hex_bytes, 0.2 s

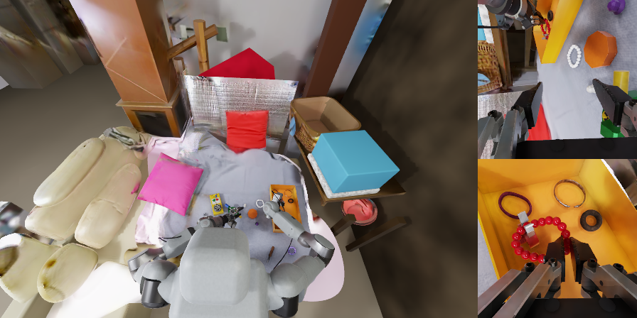R 355 1265 657, 46 72 52, 86 -22 -47, 11. L 39 1200 541, 72 40 57, -24 91 -34, 58. Camera 1330, 1 76 65, 100 -2 0

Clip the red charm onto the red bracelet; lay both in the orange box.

78889085D8E78588D9FFF800800800800800800663
